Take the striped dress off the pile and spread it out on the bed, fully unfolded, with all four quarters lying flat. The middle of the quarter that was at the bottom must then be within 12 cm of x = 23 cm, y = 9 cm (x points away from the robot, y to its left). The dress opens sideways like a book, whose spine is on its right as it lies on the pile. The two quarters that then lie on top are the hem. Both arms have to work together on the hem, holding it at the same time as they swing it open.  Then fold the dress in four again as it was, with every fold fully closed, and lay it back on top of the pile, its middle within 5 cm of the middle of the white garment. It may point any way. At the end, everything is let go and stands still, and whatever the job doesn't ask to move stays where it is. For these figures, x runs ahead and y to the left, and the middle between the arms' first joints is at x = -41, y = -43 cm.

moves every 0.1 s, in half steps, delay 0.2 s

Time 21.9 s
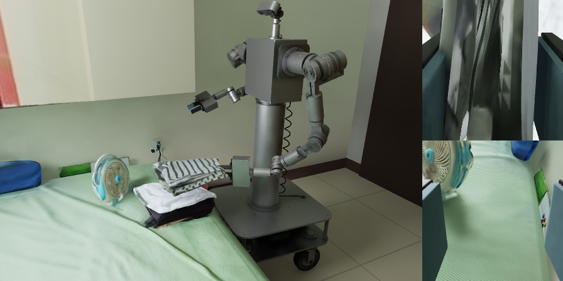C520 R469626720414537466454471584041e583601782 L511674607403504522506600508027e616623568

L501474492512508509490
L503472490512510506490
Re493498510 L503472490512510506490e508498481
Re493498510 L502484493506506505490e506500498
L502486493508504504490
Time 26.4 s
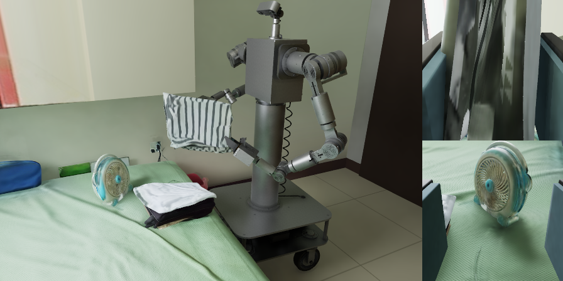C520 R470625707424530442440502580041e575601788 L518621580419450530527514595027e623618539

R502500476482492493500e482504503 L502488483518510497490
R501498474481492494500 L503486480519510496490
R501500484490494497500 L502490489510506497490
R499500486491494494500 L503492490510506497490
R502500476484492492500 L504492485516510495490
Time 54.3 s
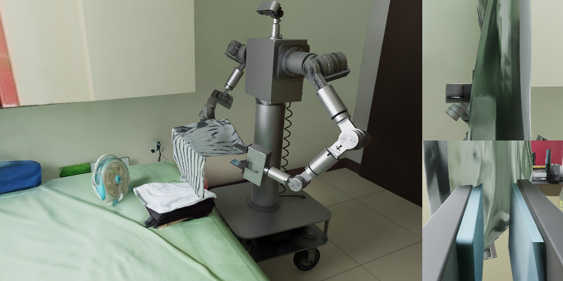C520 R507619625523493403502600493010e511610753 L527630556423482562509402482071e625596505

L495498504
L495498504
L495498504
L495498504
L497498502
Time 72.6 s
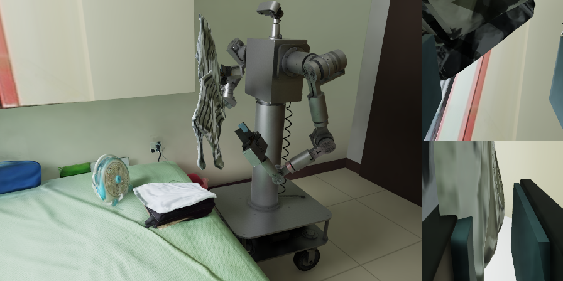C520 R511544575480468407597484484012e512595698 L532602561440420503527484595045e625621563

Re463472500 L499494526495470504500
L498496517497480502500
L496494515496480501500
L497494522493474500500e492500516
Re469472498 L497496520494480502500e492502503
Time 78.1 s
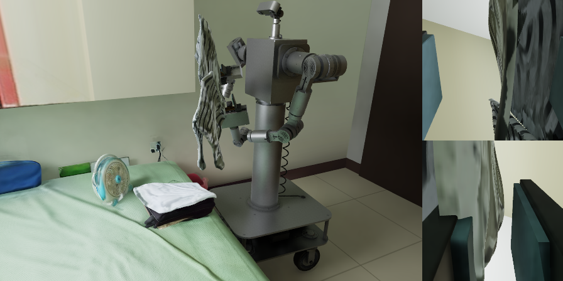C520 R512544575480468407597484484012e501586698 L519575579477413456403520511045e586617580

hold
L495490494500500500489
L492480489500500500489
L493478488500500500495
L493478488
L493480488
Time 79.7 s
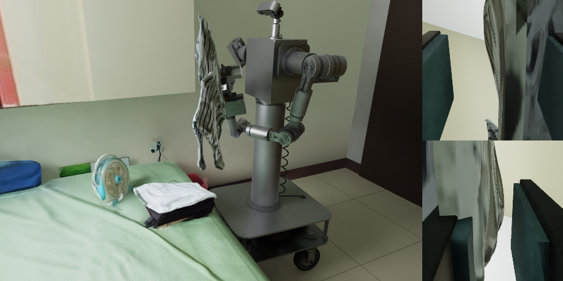C520 R512544575480468407597484484012e501586698 L514560571477413456403520511035e586618574

L498488494501498502465
L499498498501500502465e491498492
L500500500500500500481e494500489
L500500500499498498489
L500500500499498498490
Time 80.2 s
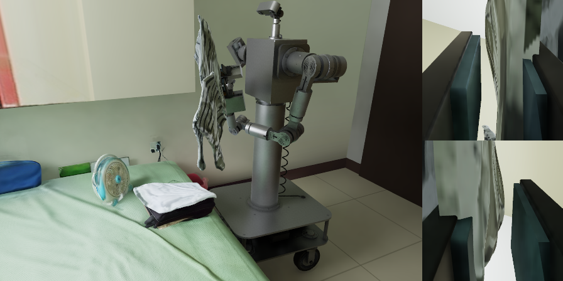C520 R512544575480468407597482485012e501586698 L513556569478414455403519512011e585618572

L500500500499498498490
hold
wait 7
R491510502499504496490 L494508505500502497490
R484518505500506493490 L486518508502504493490
R485520506501504492490 L485520506501504492490
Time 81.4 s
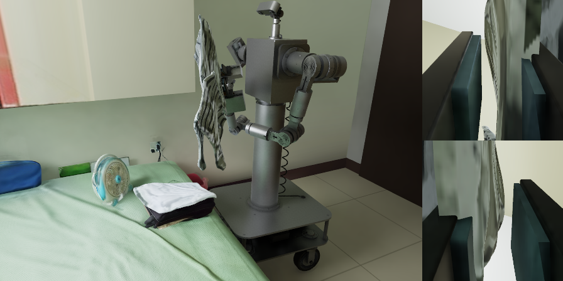C520 R511544576479468408597482485012e501586698 L513556569477413455403519512011e585618571

R483522508503504490490 L485520506501506492490
R482522506503504490490 L485520506502506493490
R488514504501504494490 L489514506
R488514504500504493490 L489514506501504494490
R485520506500504490490e494498505 L486518505501506492490
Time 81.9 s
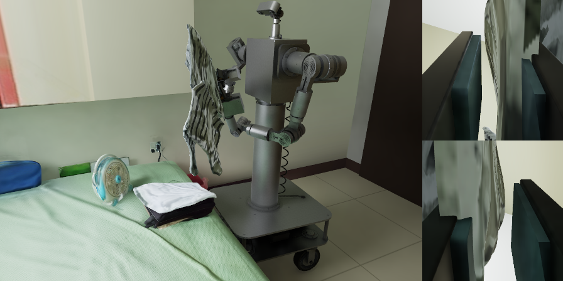C520 R507549577473471408595476479012e502589699 L509561571470416455405526517011e586618572

R485522506500504490490e492496506 L486520505501504492490
R484522505501504492490 L485520506501504492490
R482520506501504492490 L486520508502506493490
R489514506501502494490 L491514504502504496490
R489516506502504493490 L489514506501504494490
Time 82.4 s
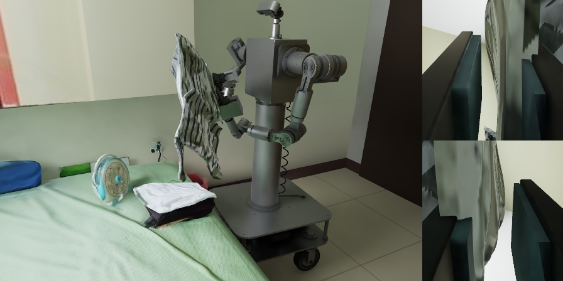C520 R503554579467473410592469475012e502590700 L505566572462419456408532521011e587618573

R484520505501506492490 L485518506501506492490
R484520505500504490490e495498504 L485520506501506492490
R483522508502504489490e492496503 L486520505502506493490
R483522508501504492490 L486520505502506493490
R490514503501502494490 L491512504
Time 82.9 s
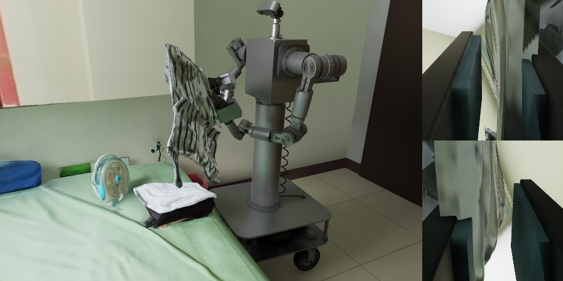C520 R498559580461478411588463470012e503591702 L501571574454422457411538526011e589619573

R490514503500504493490 L491512504501504494490
R485518506501506492490 L486518505501504492490
R485522506503504490490 L486520505504504492490
R484522505503504490490 L485520506504506492490
R484522505500504490490e496496501 L486520505501506492490
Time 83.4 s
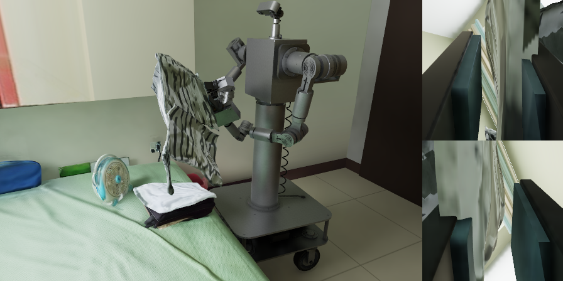C520 R494564582455482412584458466012e503592703 L498576576447426458415544530011e590619574

R484522505500504490490e493494500 L486520505501504492490
R484520505503504490490 L486520505504504492490e511502512
R484520505502504489490 L486520505504506492490e513502510
R484522505502506489490 L487522502503506490490
R486520505503504490490 L488518504502504493490
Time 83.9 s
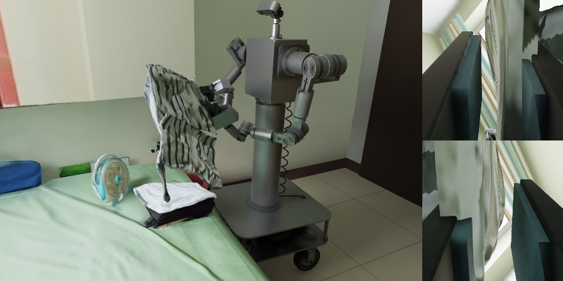C520 R489570583450487414579452461012e503593703 L494581577440432459420550535011e591619575

R488520504503504490490 L488518504504504492490
R485520504502504489490 L486520505504504489490
R484522502502504489490e492492499 L488520504503504490490
R482522503504504489490e492490499 L487520502503504490490
R490514503501502492490 L490514503502502493490
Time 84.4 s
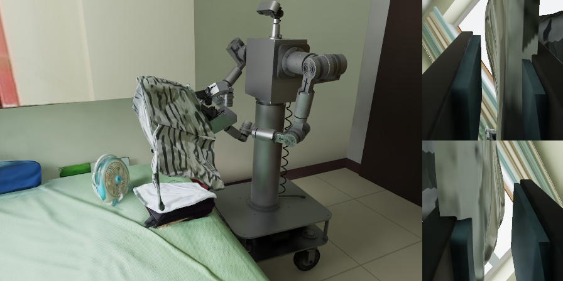C520 R485576585445495416572447456012e504594704 L490587579432439460427555540011e593620576

R490514503501502492490 L491514504504502492490
R484520502504504489490 L488520504506504491490
R484522502506504488490 L487520502506504491490
R484522502506504488490e490490497 L485520504507504490490
R482520503504504489490e488486497 L485520504507504490490
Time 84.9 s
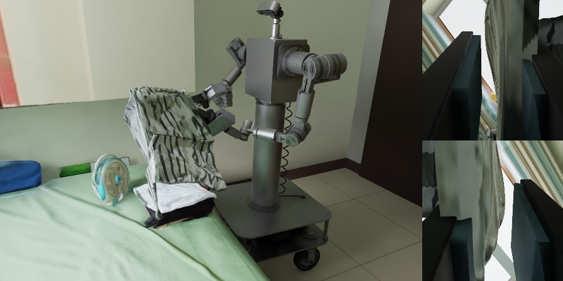C520 R480581586442503418566442451012e503593704 L487592580425447460434560545011e595620577

R482518503504504489490 L486520505506504488490
R482520503506504488490 L488518504507504490490
R487516502506504491490 L490514503507502492490
R487512502507504492490 L488514504508504491490
R486512501507504490490e487480492 L488514504508504491490e495500494
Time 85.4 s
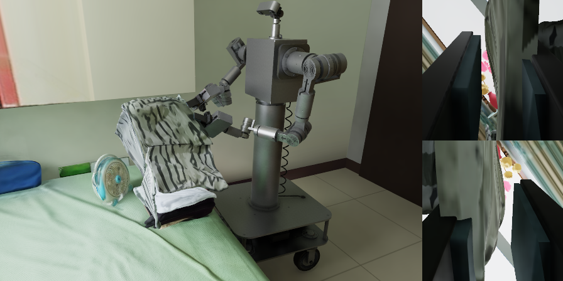C520 R476587587440514421558439445012e501591703 L483597581419457461442563552011e596620578

R486510501508504491490e487480492 L490512503508502494490e491500492
R488508501507502492490 L488510504508504494490
R493506500504502495490 L492506503504502495490
R491506502504502495490 L494504502505502496490
R491508502505502494490 L491506504506502495490
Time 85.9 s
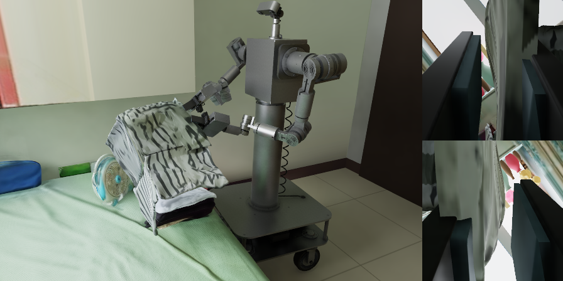C520 R472590587439525425551440439012e500588701 L480600583415466460448563558011e595620579

R491506502506504495490 L491506504506502495490
R492504503504504495490 L492506503506502495490e492500493
R494504502504502495490 L494504502505502496490e490500490
R493504500505502496490e492486496 L494502505503502498490
R494502499 L494504502503502498490
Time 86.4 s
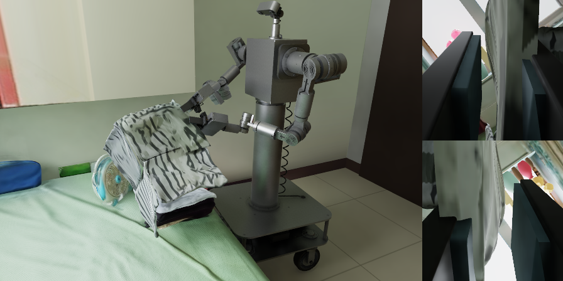C520 R469592588438531428547441434012e499586700 L477602584412472461452561563011e595620579

R496502501502502496490 L496502501503502498490
R495504504504502495490 L497502502505500496490
R496502501 L497502502
R496502501500502497490 L496502501503502498490e492500489
R496502501502502496490 L496502501e490500487
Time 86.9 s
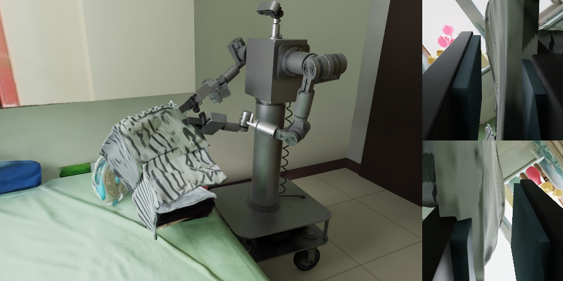C520 R468593588438536430545442432012e498583699 L476603584411476461455560566011e594620579

R497500500 L497500502503502500490
R497502500503500498490 L497502502
R496502501 L496502501503500498490
R498500501500502497490 L496502501
R498502501502502496490 L497502502503502498490
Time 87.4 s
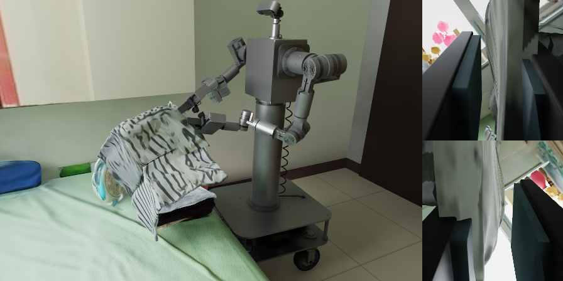C520 R467594589439539431543443430012e498582698 L475604585410478462457559568011e593619578

R497502500 L498504501
R497500500502502499490 L498502501504500499490e491500492
R496502501 L496502501e490498493
R497502500500502497490 L496500501502502499490
hold
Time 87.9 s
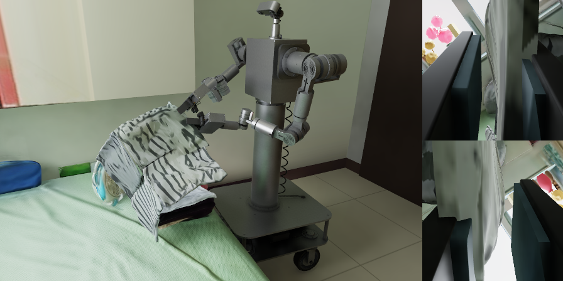C520 R466595589438541433541445428012e497581697 L474604586410481462458558570011e592619578

hold
hold
hold
hold
R500500500500500500529
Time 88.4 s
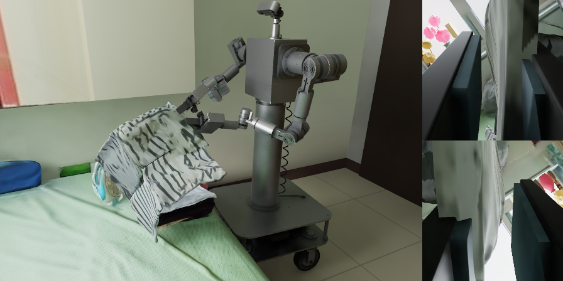C520 R465595589438542434540445427012e497581697 L474604586409482462459558571011e592619578

R500500500500500500529
R500500500498500497518
hold
hold
hold
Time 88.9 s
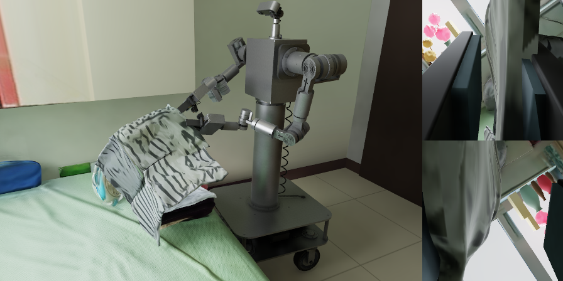C520 R466595589438542433542445427040e497581697 L474606585409483462460560569011e592619578

hold
hold
hold
R506494508500500500515
R515488516500502500515
R518488517500502500505
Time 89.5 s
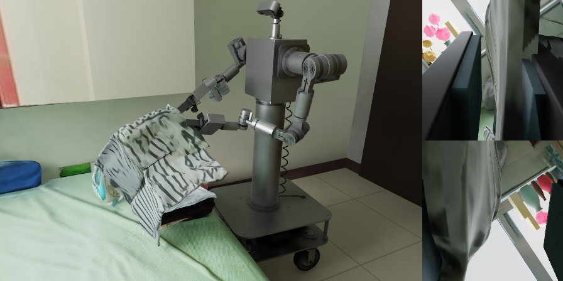C520 R466594589438542433541445427045e497581697 L474606585409483462460559570011e592619578

R519488516
R518488517
R516488518
R515488516
R515492516
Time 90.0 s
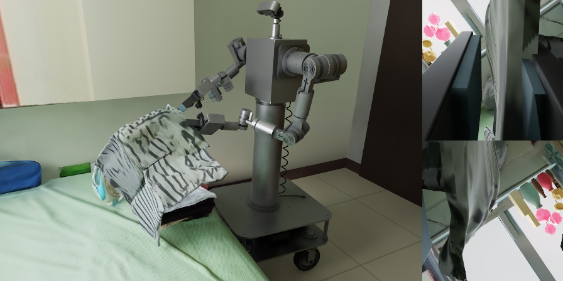C520 R470590594438542434541445427054e497582699 L474606585409483462460559570011e592619578

R517494520500496500500
R517496520498494501500
R514496522e503520518
R514496522500496500500e504520515
R516496521498494501500
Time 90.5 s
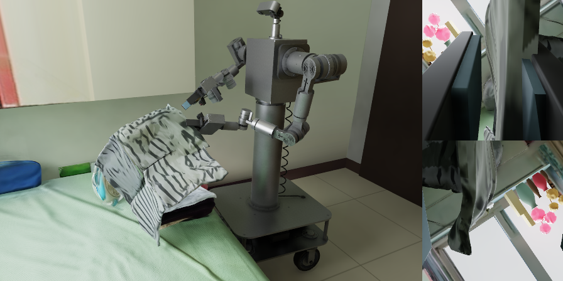C520 R475588599439541432543445429054e496584702 L474606585409483462460559570011e592619578

R514496519
R509502516498494501500 L500496490502496499490
R506506515497490502500 L502492479503492498490
R503510518498492504500 L504490475503492498490e492498496
R505512516498492504500 L502490473503492498490e491498492
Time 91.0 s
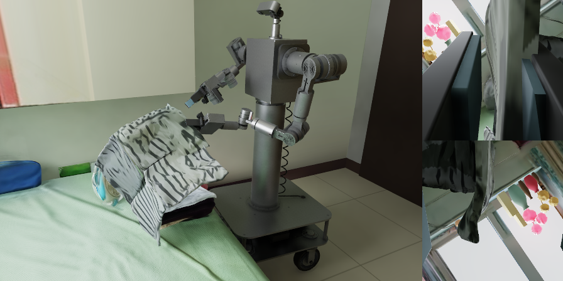C520 R478587604442539428547444432054e496588707 L474605584410484461459559569011e592619578

R505510516497490502500 L501488474503492498490
R504510519497490502500 L501490474504492499490
R501508514500494503500 L501492482503494500490
R500510510500494503500 L501492482502494499490
R503510510498492504500 L502492476503492498490
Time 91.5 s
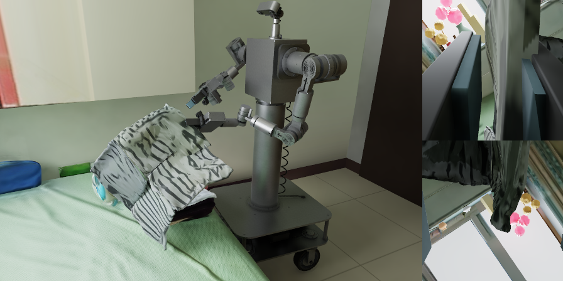C520 R479590609448535422554444438054e493592717 L475603577413487453454558568011e591619577

R501512514498492504500 L502490476503492498490e484496489
R500512513498490504500 L502490476503492498490e481496484
R500514513498490504500 L501488474502492499490
R500514513498492504500 L501490474503492498490
R498510511498494501500 L501492482503494498490
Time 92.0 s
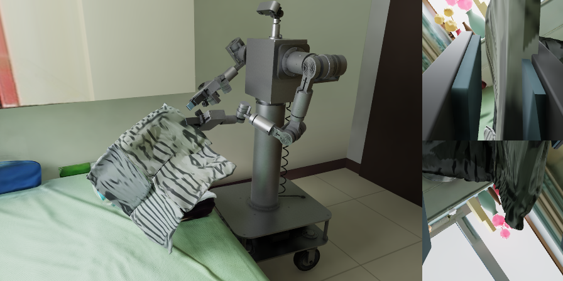C520 R480592611453531417561444444054e492594725 L475600570417490446450557566011e588618576

R498510511498494504500 L501492482502494499490e483496488
R498512511498492507500e510516533 L502492479504492499490e477494482
R498516511498490504500e509516536 L502488476504492499490
R500516513498492504500 L501488474503492498490
R498516514498492507500 L501490474503490498490
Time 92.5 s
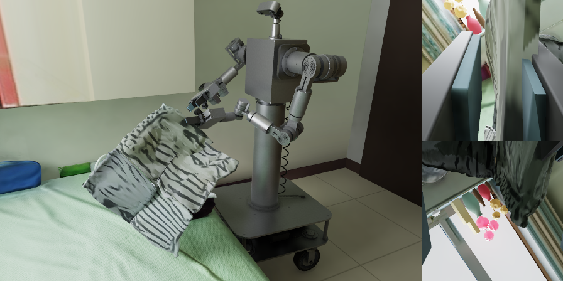C520 R481595614459527413568446451054e492596734 L476598564421493440447555564011e585617575

R500516513498490504500 L502492476504490499490e475492484
R498516514498492504500 L502492476506492498490e472490476
R496516515498492507500 L501488474503492498490
R498518517499490508500 L501490474504490499490
R498518517499490508500 L501492474506490498490
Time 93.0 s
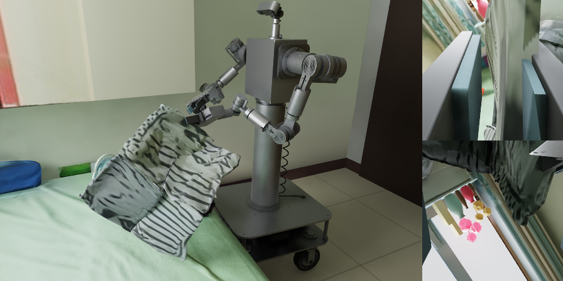C520 R481598617466523409575448459054e493598743 L476596557426498433442554561011e580615572

R496518515498492507500 L501492474506490498490e468486477
R497512510498496504500 L501494484503494498490e469486466
R500512513499494506500 L500488483503494498490
R503514518498490511500 L502492476507490500490
R501518522500492513500 L502494473509490498490
